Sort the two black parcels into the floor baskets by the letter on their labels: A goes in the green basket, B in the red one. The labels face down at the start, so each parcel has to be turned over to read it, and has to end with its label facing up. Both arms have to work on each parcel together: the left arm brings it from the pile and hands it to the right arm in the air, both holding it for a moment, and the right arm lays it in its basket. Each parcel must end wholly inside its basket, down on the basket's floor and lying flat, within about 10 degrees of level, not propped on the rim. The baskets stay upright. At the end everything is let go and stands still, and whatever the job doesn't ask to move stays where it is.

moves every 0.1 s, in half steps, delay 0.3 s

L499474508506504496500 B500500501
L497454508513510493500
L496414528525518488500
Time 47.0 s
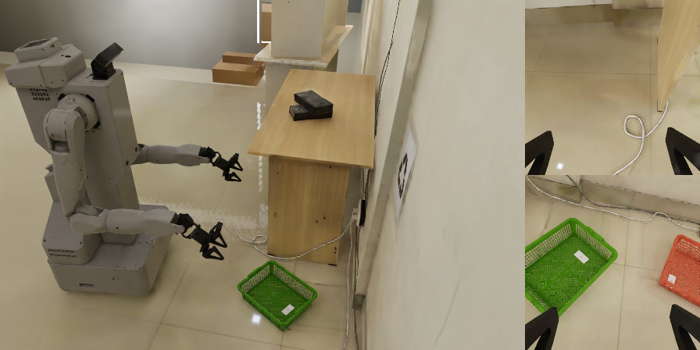C534 R461815557577562485493485401089e312784579 L472814704580560502492513401089e320784710 E500544

L493392541531522485500
L492378547535524483500
L492374547537524483500
L492374547537524483500
L492368547539526481500e500448626
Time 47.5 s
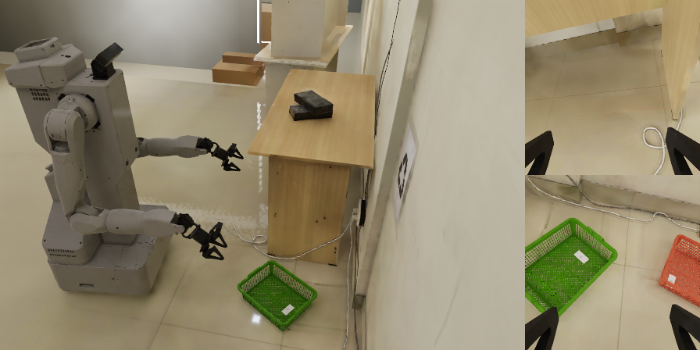C534 R461815557577562485493485401089e312784579 L473792711587550500482532407089e319781725 E500544

L492362549541526481500e503438630
L492356555542526478500e505428632
L497356560542528478500e507416634
L499362564542528478500e505408630
L500404546533522485500e504430594
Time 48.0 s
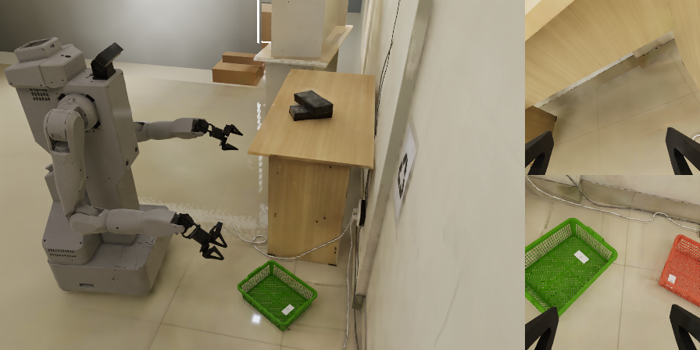C534 R461815557577562485493485401089e312784579 L471763721593537496473558423089e320770751 E500544

L507408558535522483500e504424592
L514410571535522483500
L525424590535522485500
L533438604535520485500
L539458613531518487500
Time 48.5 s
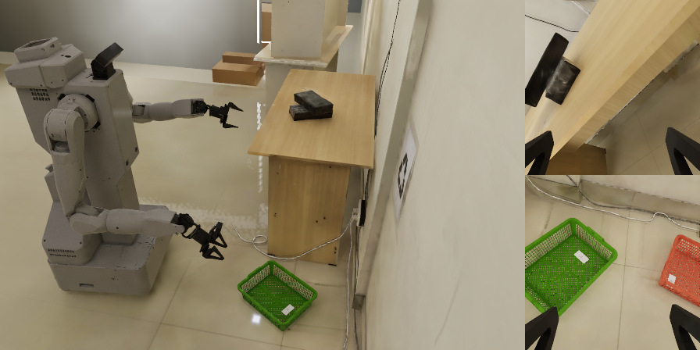C534 R461815557577562485493485401089e312784579 L473735734596523485473581448089e321753773 E500544

L544470615529516490500
L550482622527514490500
L554486626525514490500
L559484630523512488500
L559480628523512486500
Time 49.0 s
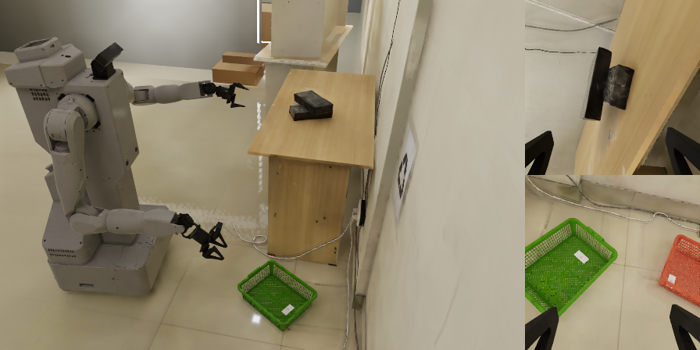C534 R461815557577562485493485401089e312784579 L482721761595515472478595477089e326736788 E500544

L537486581513506493500
L533490562510502495500
L527494536508504495500
L532504552510502497500
L528494552510504495500
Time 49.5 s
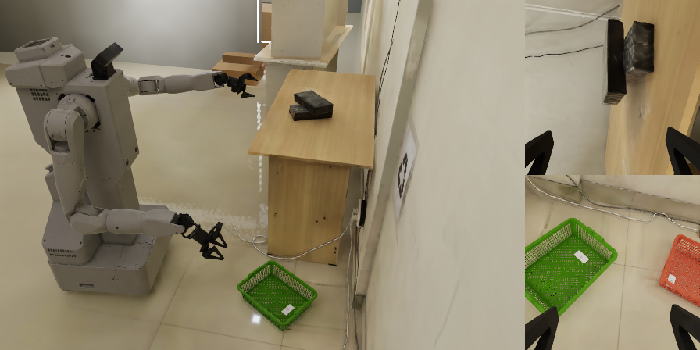C534 R461815557577562485493485401089e312784579 L493717784593511464486599494089e335725793 E500544

L543492555509504493500
L557494554509504491500
L571506530507502493500e589518465
L583522509504502496500e598528452
L582530491e594530450
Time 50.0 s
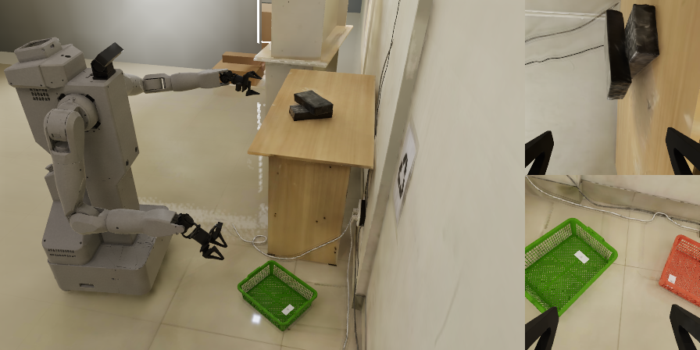C534 R461815557577562485493485401089e312784579 L500718794591512461488599502089e344723792 E500544

L577532482e586526453
L559520483e565518465
L539506487e542510477
L519496492
L506502500
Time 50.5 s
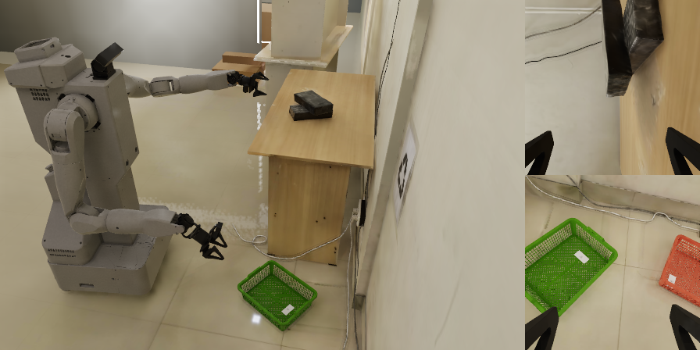C534 R461815557577562485493485401089e312784579 L511723795591512461489599504089e355726787 E500544

L502506500
L502512500
L502512500
L502506502
hold
hold
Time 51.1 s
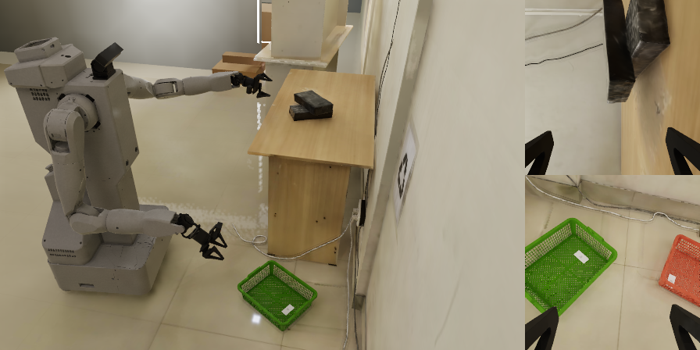C534 R461815557577562485493485401089e312784579 L514722793591510460490599504089e360727785 E500544

B505500500
B510499500
B514498500
B518497500
B520497500
B520496500
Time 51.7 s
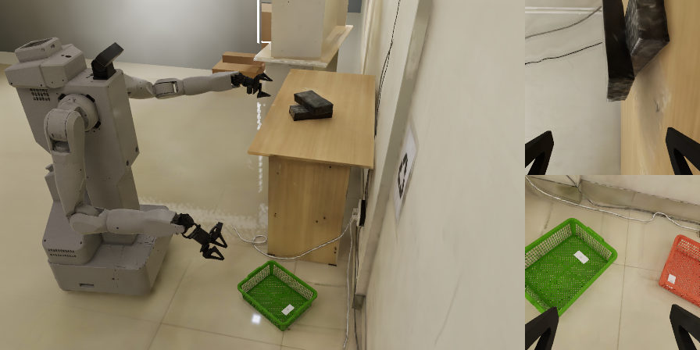C534 R462815556577562485493485401089e313784579 L515722794591510460490599504089e361727784 E500544

B521496500
B520496500
B520496500
B520497500
B520497499
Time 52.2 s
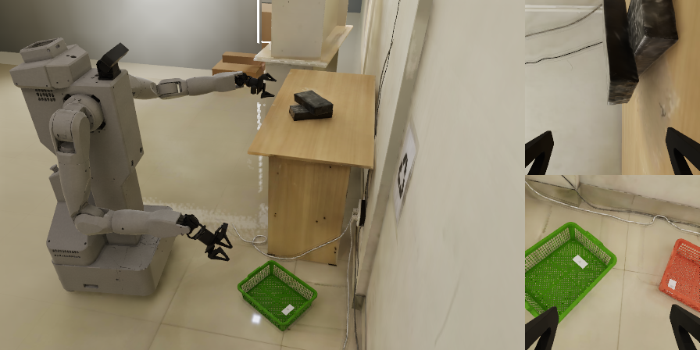C534 R468815555577562485493485401089e319784578 L521722792591510460490599504089e367727783 E500544

B520497500
B520496500
B520496500
B520496500
B520496500
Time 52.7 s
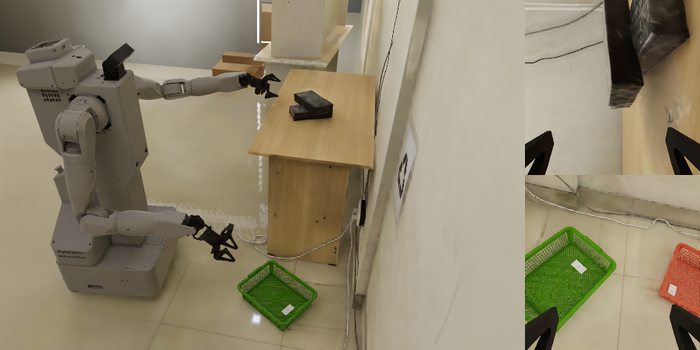C534 R475815554577562485493485401089e325784576 L527722791591510460490599504089e373727782 E500544

B520496500
B521496499
B521496500
B521496500
B515497500
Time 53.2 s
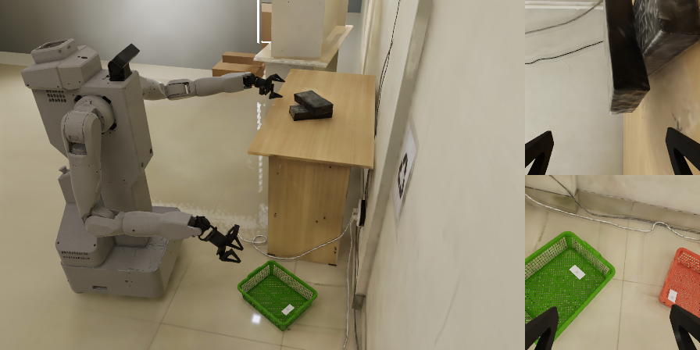C534 R481815552577562485493485401089e331784575 L533722790591510460490599504089e379727780 E500544

B510498500
B505498500
hold
hold
hold
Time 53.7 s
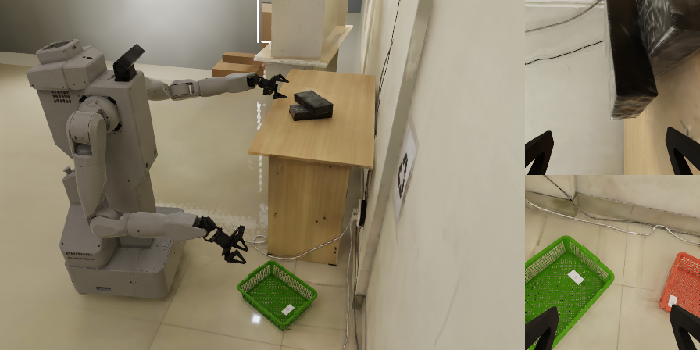C534 R485815551577562485493485401089e335784574 L538722789591510460490599504089e384727779 E500544

L512506495
L523512492
L545516482
L558520475500502498500
L564516471
L564510471
L556500475
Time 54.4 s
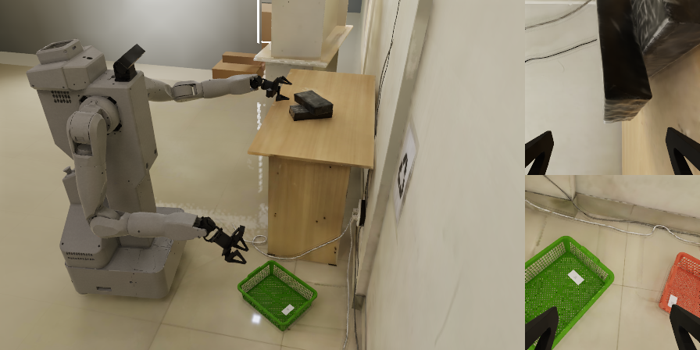C534 R485815551577562485493485401089e335784574 L544727787591512461489599505089e391728775 E500544

L550496478e552482472
L544492478e546478476
L543490484
L533486491
L527488486
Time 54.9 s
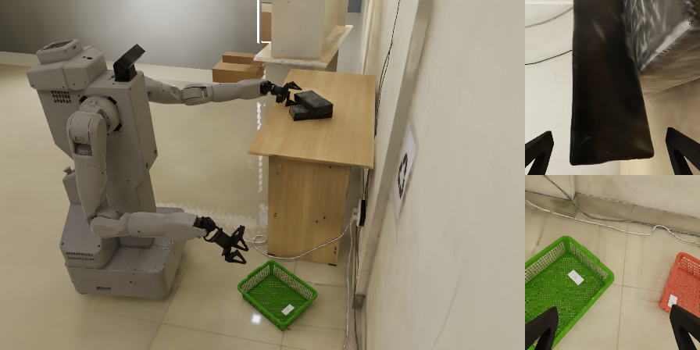C534 R485815551577562485493485401089e335784574 L557732781591512460489599506089e405727765 E500544

L515498487
L505502494
hold
hold
L500502498500500500460
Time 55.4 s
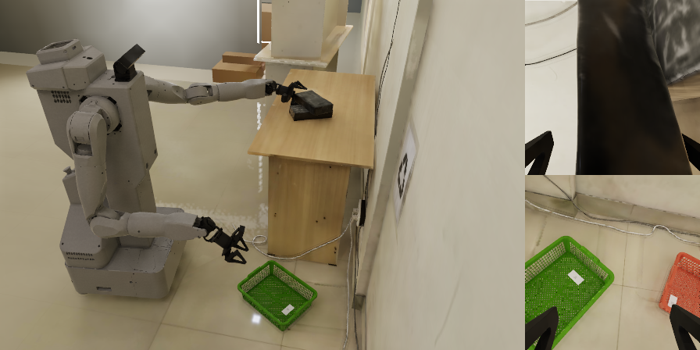C534 R485815551577562485493485401089e335784574 L563729780591510461491599504089e412724761 E500544

L500502498500500500460
L500502498500500500460
L500500500500500498460
L500500500500500500460
L500498500500500500460
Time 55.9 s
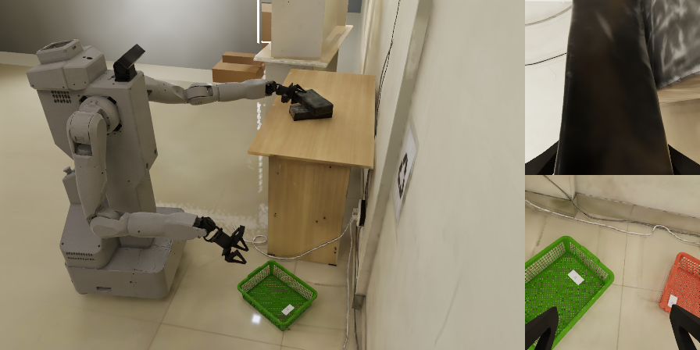C534 R485815551577562485493485401089e335784574 L563729780591510461491599504049e412724761 E500544

L500500500500500500460
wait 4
R496488504506496498500 L498480496
R493478511512492497500 L495464492
R488458519520488494500 L491436483
R479450518523486492500 L487410489
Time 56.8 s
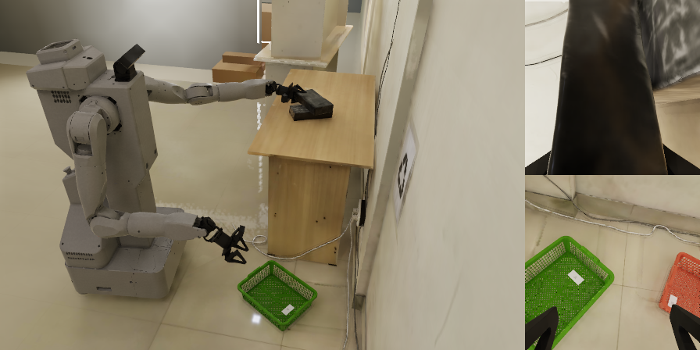C534 R485815552578562487494487401089e335784573 L563729779591510461490599504049e411724762 E500544

R475446518525484492500 L476396474492502495490
R476448522528484494500 L466394459485504493490
R476446522528484494500 L443432418471508494490
R478444524525484492500 L438476405468508499490e428536532
R485470511514490495500 L443512416470508504490e434536526
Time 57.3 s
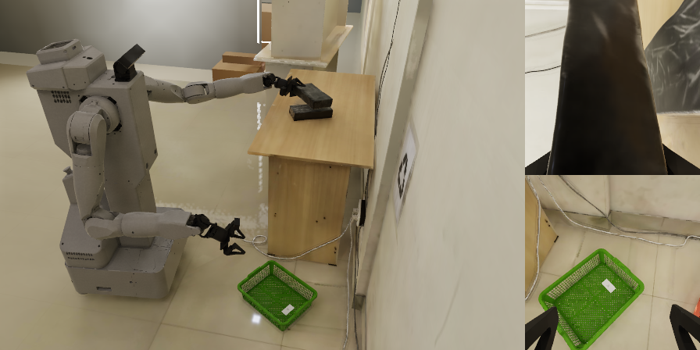C534 R482801558582556511507509401089e331783570 L559711772591509459490599500049e405726766 E500544

R485472511516490497500e486494477 L440518411470510504490e437538517
R491478509512494497500e490496477 L454508432476508502490
R485472511514490497500 L452502430472508500490
R489480507510494497500 L462490447476506500490
R485466515516490495500 L447496422468510505490
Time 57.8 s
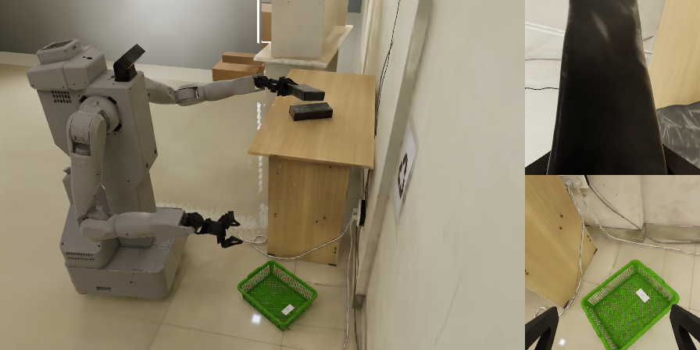C534 R478791563583548529518526405089e328783567 L546710752587501451487597478049e392732771 E500544

R491478509512494497500 L463504441476508506490
R485470513516490497500 L447502416466512507490
R482456520522486494500e490492471 L433512395455516516490
R480444524527482492500e489492465 L415510371445520521490
R477446518525482492500 L417524370448524528490
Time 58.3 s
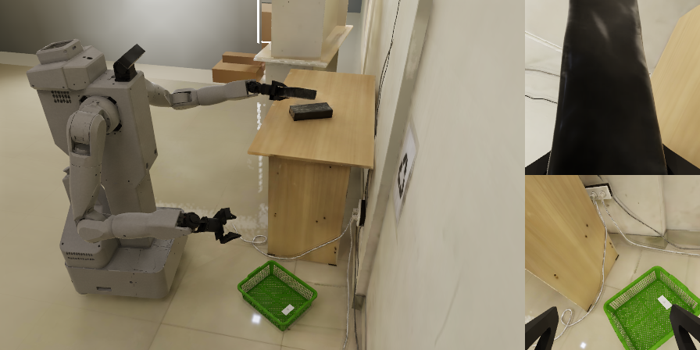C534 R476784566582541541526537411089e326782563 L536709738585493448481588457048e383740771 E500544

R480446520525484492500 L424526382448524530490
R480446526527484492500 L429520393450522530490
R480446528528484494500e494494476 L431514397450524530490
R480446528528484494500e494492470 L429514395450526532490e469560442
R480446524525482492500 L431518397453526534490e469562436
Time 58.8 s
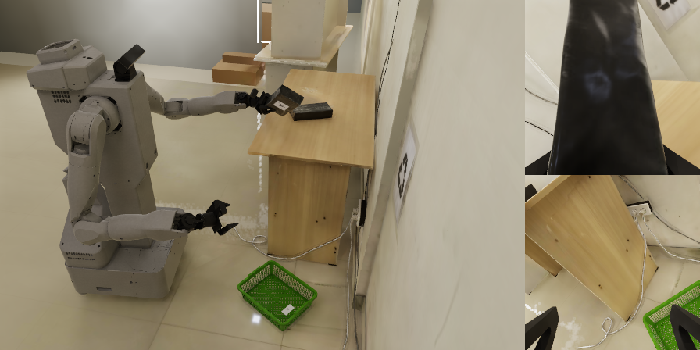C534 R471768571577521561543554427089e325781559 L517714708577486437451551429048e373752764 E500544

R484444525525484492500 L429518395452528532490
R489442533527484492500 L429522393455530534490
R491440541529484492500e510496481 L429526395457532534490
R496436547529482490500e516494473 L429524395457534534490
R502442544523484492500 L429524397459534534490
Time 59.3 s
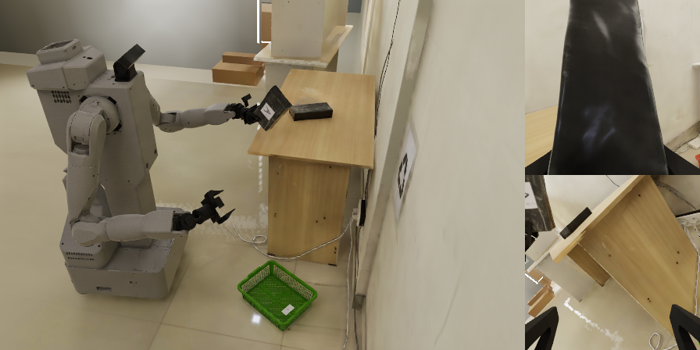C534 R466755579567500574556566450089e326780556 L500718683566480427426502432048e366765751 E500544

R509438541523486492500 L431524397461534533490
R515440557523486492500e540502499 L430524399461536533490
R515446565523486492500e539498491 L430524399461538533490e467538418
R521452555517488493500 L432524399461538533490e467536414
R524448546517490493500 L431524397459538535490
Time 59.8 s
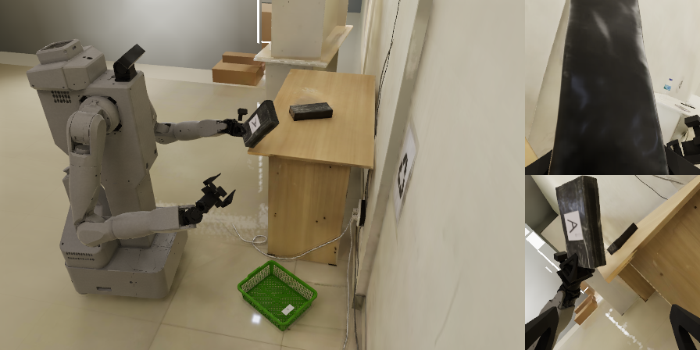C534 R465739593554475580567571478089e332781557 L483726658550471418417458464048e358774736 E500544

R520454545515492493500 L445522420466530529490
R511464541514492495500e530496494 L459516445476522520490
R507482517508496497500e514492477 L482504477487510509490
R506498498 L496496494494504502490
R505498490 L500490504
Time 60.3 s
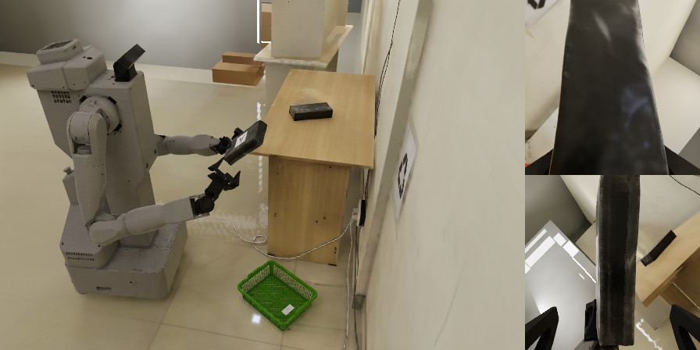C534 R469728606544460580572569495089e340781559 L468734635535459416428431503048e351781721 E500544

L500492502
L500492502
L498492502
L500492502
L500494502
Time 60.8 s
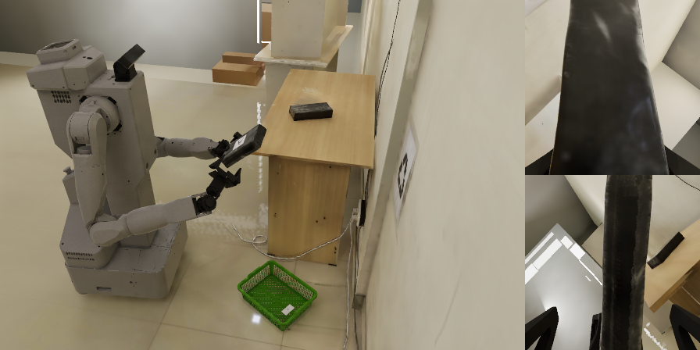C534 R470728606544460580572569495089e342780557 L467735634535458416429430506048e350781719 E500544

L500496500
hold
hold
hold
R507496509
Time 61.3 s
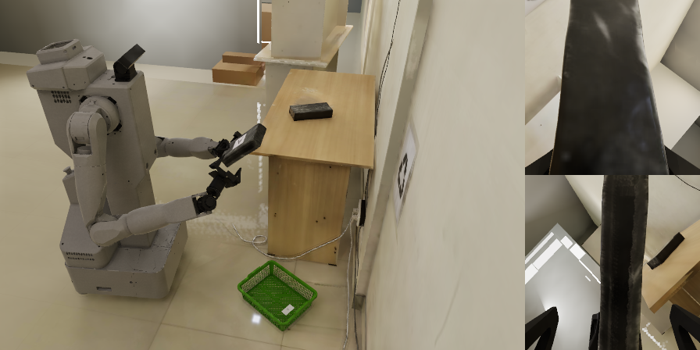C534 R470728606544460580572569495089e343781557 L467734635534458416429430506048e350781719 E500544

R514492519
R525484536502500502500
R532478548e537498505
R532476554502500502500e542496503
R532474548
R530478528500502500500
R522482526
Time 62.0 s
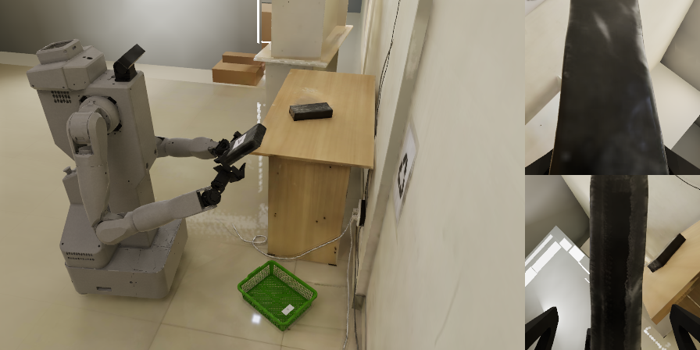C534 R475725617544461580570571496089e348781560 L467734635534457416429430506048e350781719 E500544

R509492517
R502498506e503498492
Re499498488
R502502494
hold
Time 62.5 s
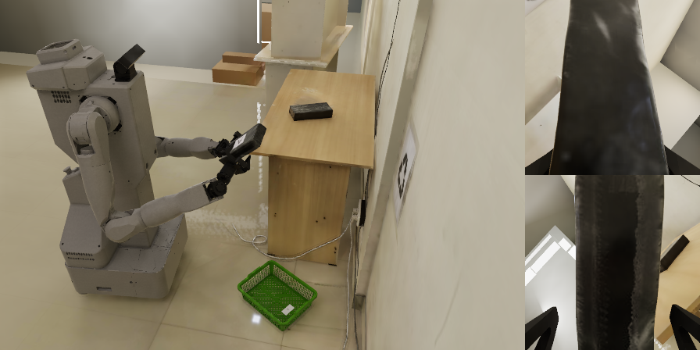C534 R480722622545460580571571495089e354780562 L467734635534457416429430506048e350781719 E500544

hold
hold
R500500500500500502460
R500500500500500502460
R500500500500500500460
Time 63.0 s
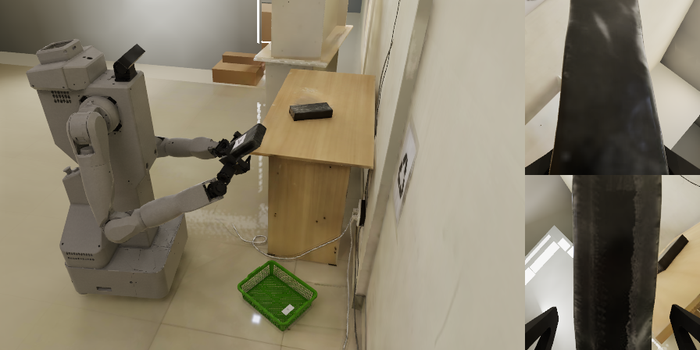C534 R480722622546461580570571495089e354780561 L467734635534457416429430506048e350781719 E500544

R500500500500500500460
R500500500500500500460
R500500500500500500460
R500500500500500500460
hold
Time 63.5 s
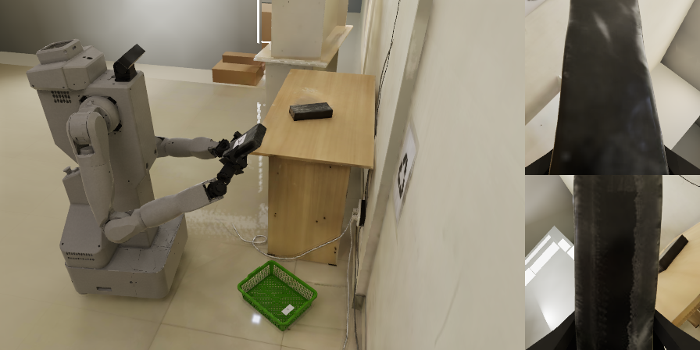C534 R480722621546461580570571495049e354780561 L468734635535458416429430506048e350781719 E500544

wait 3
L500498500500500500540
L500498500500500500540
L500500500500500500537
L502508500502498502516
R496496500 L502510500
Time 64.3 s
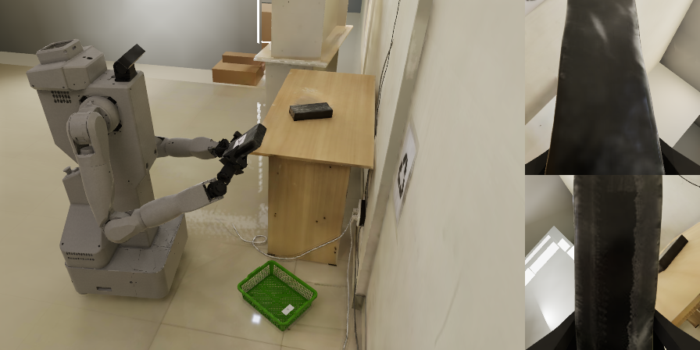C534 R480723621546462580570572494049e354780561 L467733635534456417428431507074e350781719 E500544

R496496500 L502508500
L502504500
hold
L497506508
L493512519
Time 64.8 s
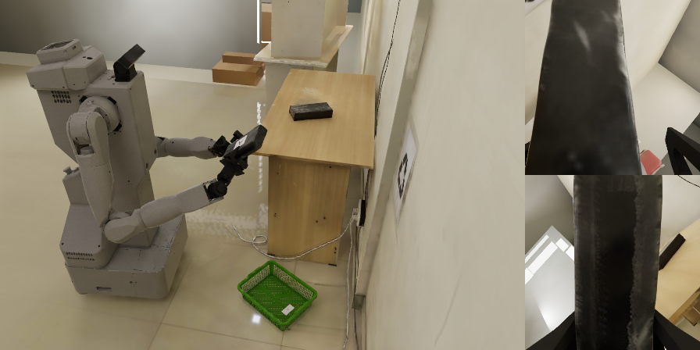C534 R480723621546462580569572494049e354780561 L467733635534456417428431507089e349781720 E500544

L480526548
L468542573
R498508480500504504490e488496473 L483536586513482493500
R495518462498506506490e477494462 L501520582527466486500
R487540417495512512490 L513492563532458479500
R482560383494516521490 L520480549532458477500
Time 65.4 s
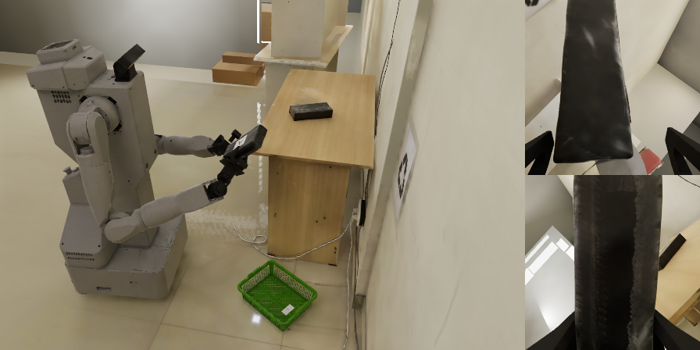C534 R480723621547461579569572495048e352780559 L465738648537458417427432501089e344780726 E500544

R476570376494516525490 L528474544532456477500
R474574380492514525490 L528472544532454477500e484500495
R475568382494514523490e424474432 L528472546534454475500e485502493
R474566380494516523490e428468427 L526476544532456477500
R476568376492516523490 L524474544534458477500
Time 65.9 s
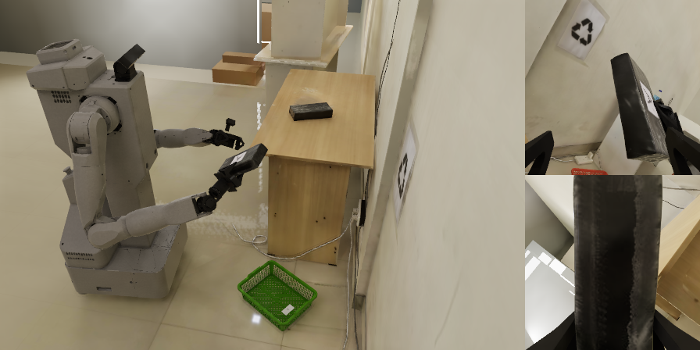C534 R477734594562472574556581484049e339777548 L472734663563472428425455452089e337777732 E500544

R478566373494516523490 L522472544536458477500
R473580384494516525490 L518472545540460479500
R469590392494518527490e434464453 L512474545545462480500
R464606407494520529490e431464461 L505474544549466482500
R461616417490520531490 L503476542549468486500
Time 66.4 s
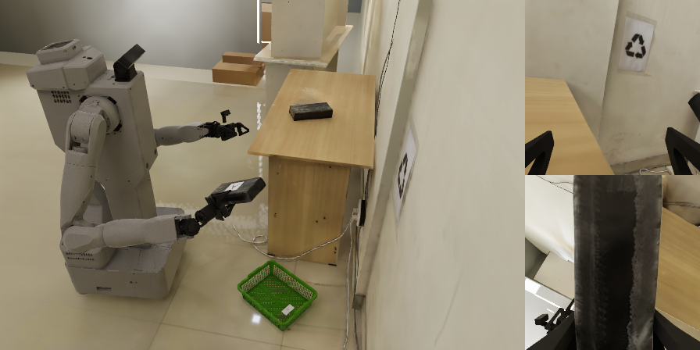C534 R471749563575487564537589474048e323771536 L479728675583478449447491416089e336776734 E500544

R459624437492522531490 L499480542551468488500
R455634459494522531490 L495480541553470490500
R452640482494522529490 L489482537556474494500
R453642494494522529490 L485482537558476495500
R454640502496522528490 L483480537558476493500
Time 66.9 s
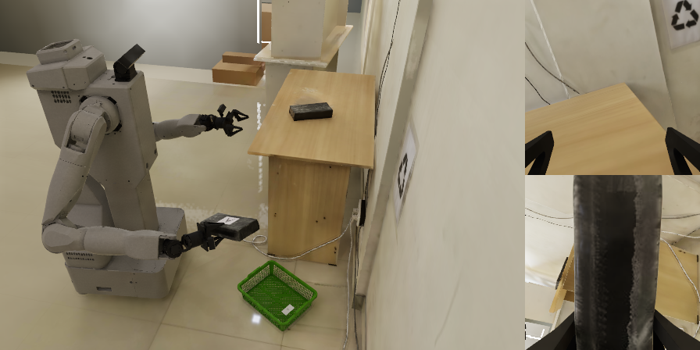C534 R463776544586511549508593464048e309767533 L481721687594483469477537410089e337771745 E500544

R454636504496522528490 L485482537558474495500e508448572
R454636504496522528490 L485484537558474495500
R456636502494522527490e481522566 L485482535558476495500
R456636500494522527490e487524569 L485482537558476495500
R456636505496522528490 L485482537560474495500
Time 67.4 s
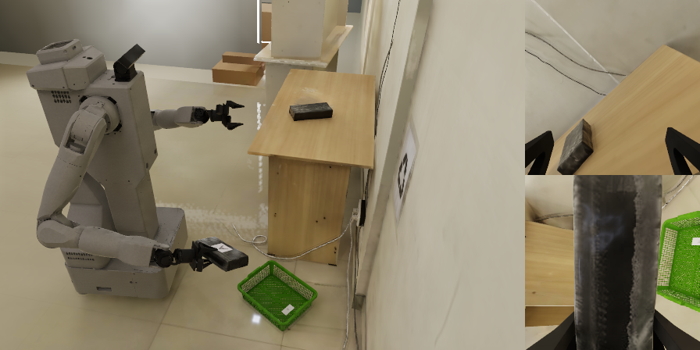C534 R452811544588536531478589461048e299769544 L478716697599490486499578437089e340759762 E500544

R456634505496520526490 L483482537560474495500
R456634504494520527490 L483480539560474495500e521420563
R464608501496518522490 L487480533552478496500e514438545
R480576500497514516490e516518545 L490488523536484497500
R498532502498506506490e512512529 L495502508516494501500
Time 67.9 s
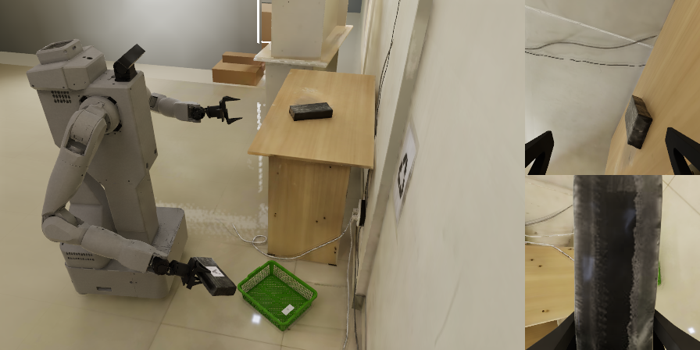C534 R439846545580558513450578463048e297774557 L474712707599488505513598484089e344743778 E500544

R506508500 L496502502
R506496500 L498504500
R504496496
R504496496
R504498496
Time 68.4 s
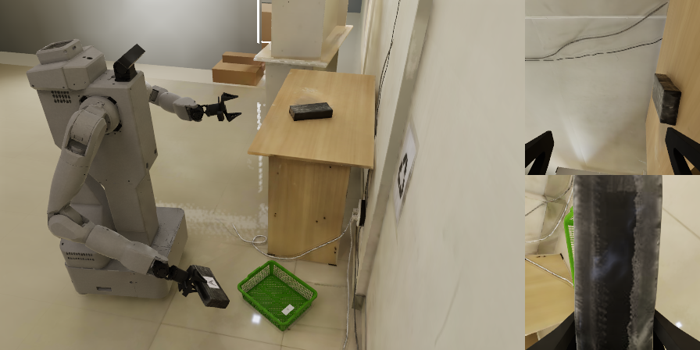C534 R436856546577564508442574466048e299776564 L473710710598485509515599501089e346736783 E500544

R504500498
hold
hold
hold
hold
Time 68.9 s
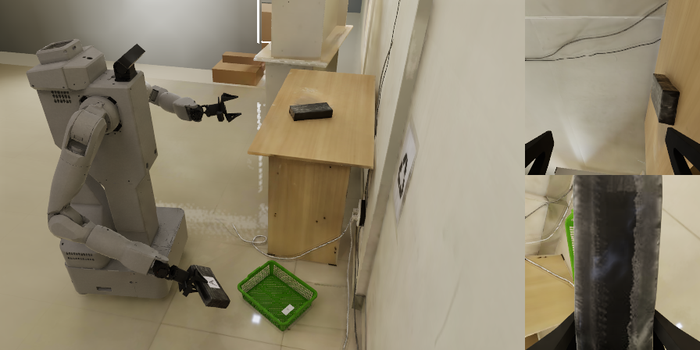C534 R437856545577563508442574466048e299776563 L473711710599486509514599501089e346736783 E500544

B507500502
B512501505
B516501507
B520502508
B520503509
B520503509
B520504509
B520504509
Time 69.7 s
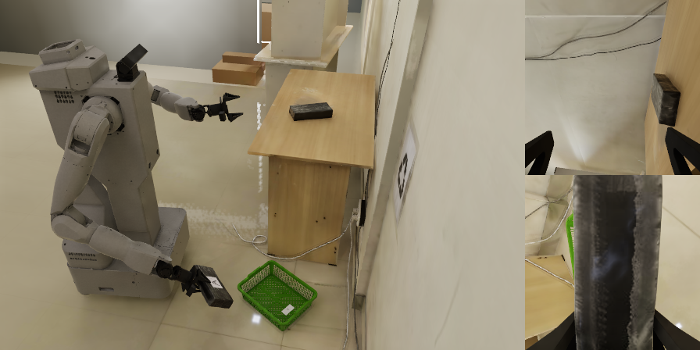C534 R442856546577564509442574465048e304776563 L476711711598486510514599501089e348736783 E500544

B520504509
B521504509
B521503509
B521503509
B520503509
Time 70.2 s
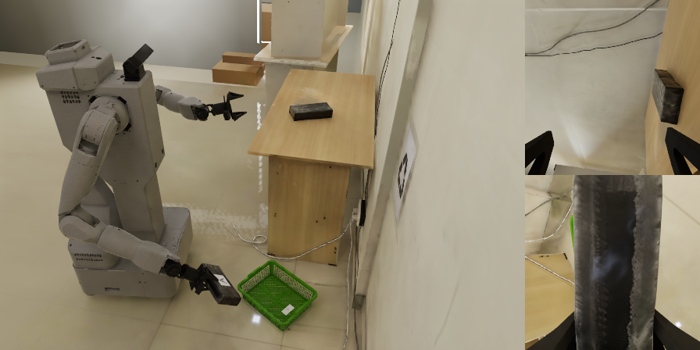C534 R450856549576564510443574464048e312776562 L480711715598486512514599502089e351736783 E500544

B520504509
B520504509
B520504509
B520504509
B520503509
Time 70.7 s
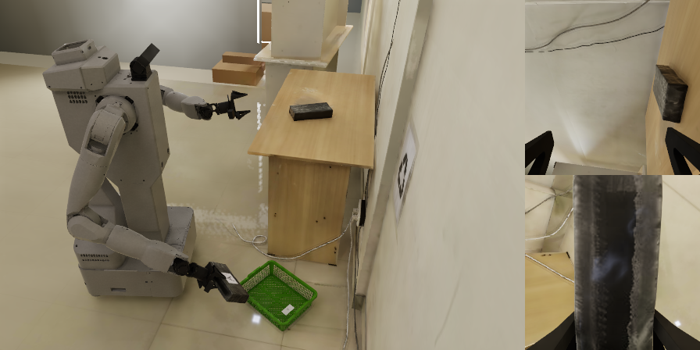C534 R459856552576564512444574463048e320776562 L485711718598486514514599502089e354736784 E500544

B520503509
B520503509
B521504509
B521504509
B521504509
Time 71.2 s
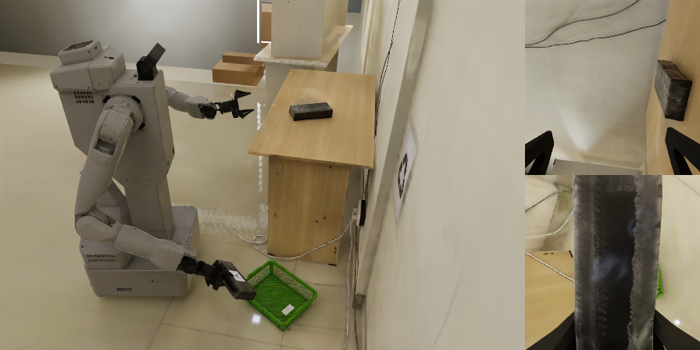C534 R467856555576564514445574461048e328776562 L489711722598486517514599502089e356736784 E500544

B520504509
B520504509
B520503509
B520503509
B520503509
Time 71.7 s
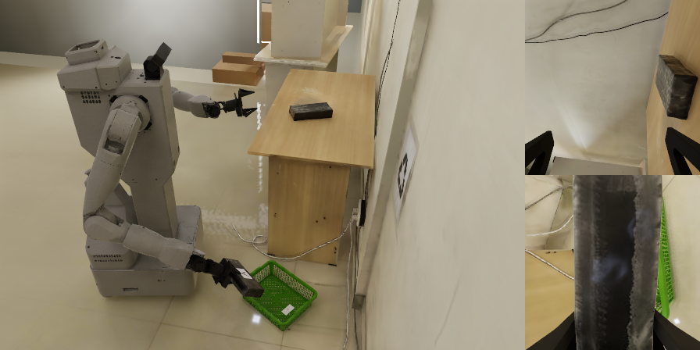C534 R475856559576564516446574460048e336776562 L493711726597486519514599503089e359736785 E500544

B520503509
B520504509
B521504509
B521504509
B521504509
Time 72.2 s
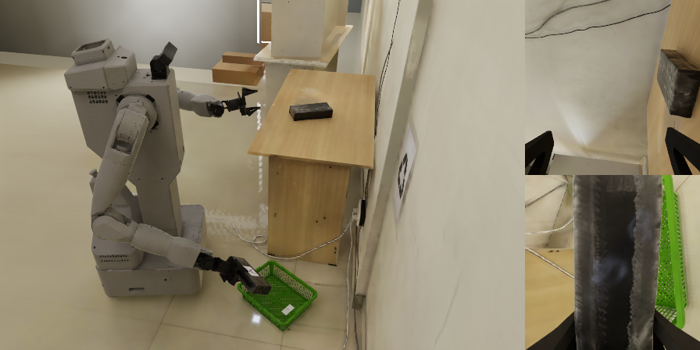C534 R483856562575564518447574459048e344776563 L498711730597486521514599503089e362736786 E500544

B521503509
B520503508
B520503509
B520503509
B520504509
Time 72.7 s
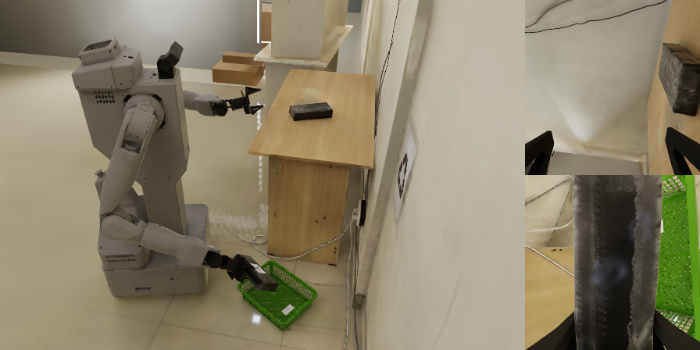C534 R492856566575564519448574457048e352776563 L502711734596486524514599503089e365736787 E500544

B520504509
B520504509
B520503509
B521503509
B521503509
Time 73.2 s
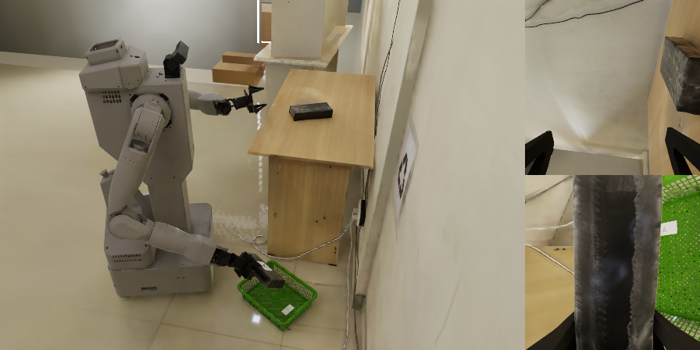C534 R499856570574564521449574456048e360776564 L506711738595486526514599504089e367736788 E500544

B521503509
B521504509
B520504509
B520504509
B520503509
